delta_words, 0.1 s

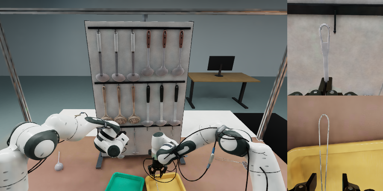R 103 988 843, 2 100 -6, 100 -1 5, 42. L -182 811 1006, -5 50 86, 100 -1 6, 6. Camera 1057, 0 38 92, 100 0 0

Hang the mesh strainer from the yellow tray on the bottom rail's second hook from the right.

R left 10 down 20 away 4 tipleft 1 open 1 L right 0 tipaway 0 close 6
